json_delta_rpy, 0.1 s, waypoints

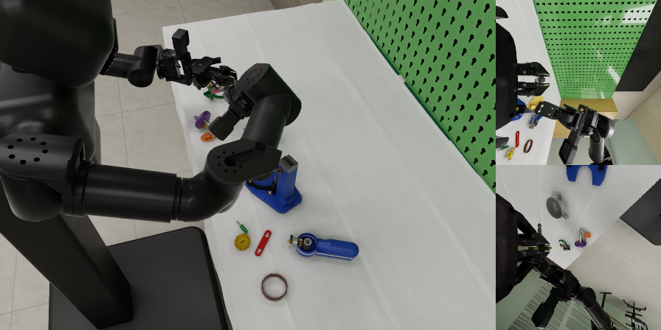R 395 180 260, -14 74 -65, -61 45 65, 5. L 413 253 275, 79 -60 10, -60 -80 -2, 15. Camera 242 -662 1050, 14 60 -79, 97 -23 0

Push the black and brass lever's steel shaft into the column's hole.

{"right": {"position": {"x": 0.0, "y": 0.2, "z": 0.9}, "rotation": {"roll": 0.0, "pitch": 0.0, "yaw": -0.1}, "grip": 0.00}, "left": {"position": {"x": 0.2, "y": -0.2, "z": -1.3}, "rotation": {"roll": -0.3, "pitch": 0.5, "yaw": 0.3}, "grip": 0.00}}
